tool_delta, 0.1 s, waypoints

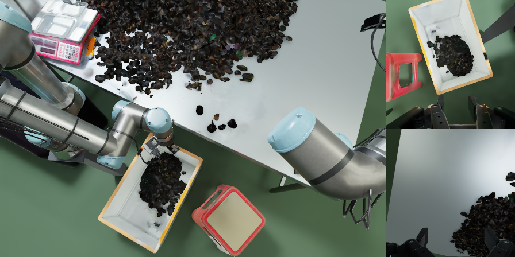R 628 587 569, 2 88 47, -100 -1 5, 88. L -101 944 254, 0 100 0, -70 0 72, 43. Camera 1009, 1 94 33, 100 -1 0

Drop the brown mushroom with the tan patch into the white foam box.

L461482494500500500501
